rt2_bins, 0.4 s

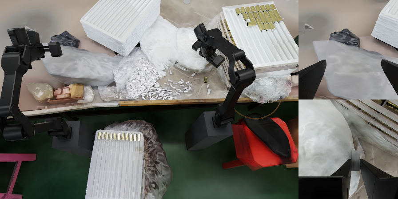R 356 -404 104, 17 -36 -92, -82 -57 7, 12. L 352 427 287, 76 1 -65, 0 -100 -1, 86. Camera -239 -26 989, 38 -2 -92, -7 -100 -1

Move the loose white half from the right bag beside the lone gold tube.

0 56 125 111 128 130 132 234 128 128 128 128 128 128 0
